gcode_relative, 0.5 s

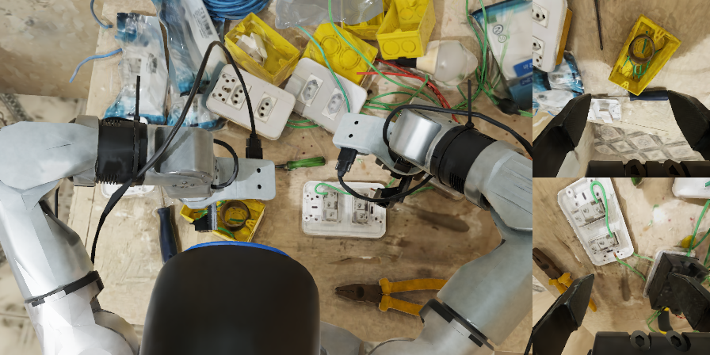R 280 -170 92, -1 0 -100, 94 -34 -1, 81. L 233 82 119, 16 2 -99, -98 -11 -16, 81. Camera 17 -15 883, 30 2 -95, 7 -100 0

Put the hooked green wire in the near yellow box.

T1 G91 G1 X0.0 Y0.0 Z0.0 A0.0 B0.0 C0.0 S82.1
T2 G91 G1 X0.7 Y-0.2 Z8.5 A0.0 B-0.2 C-0.1 S81.8
